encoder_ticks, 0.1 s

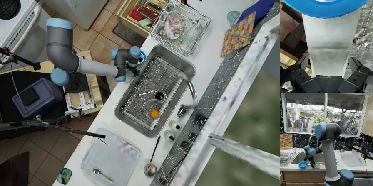R joints -194 -67 116 -128 -107 -55, 473 -59 264, -26 -24 -94, 68 -73 0, 85. Camera 474 -352 1576, 3 9 -100, 96 -26 0
-163,1287,3370,595,826,1417,85

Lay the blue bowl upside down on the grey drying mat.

-143,1245,3364,626,799,1404,85
